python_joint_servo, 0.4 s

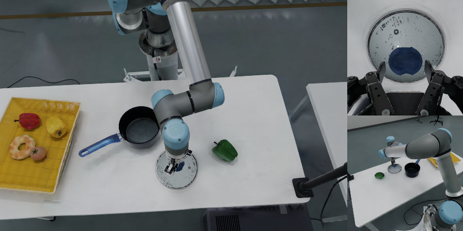R joints 135 -128 -79 -64 90 -45, 593 411 74, 0 0 -100, 100 1 0, 69. Camera 833 543 1022, -39 -22 -89, -46 89 -2
arm.servo_j([2.364, -2.229, -1.379, -1.109, 1.562, -0.788])
arm.gripper.move(0.069)

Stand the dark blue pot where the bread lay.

arm.servo_j([2.364, -2.221, -1.365, -1.131, 1.562, -0.788])
arm.gripper.move(0.040)
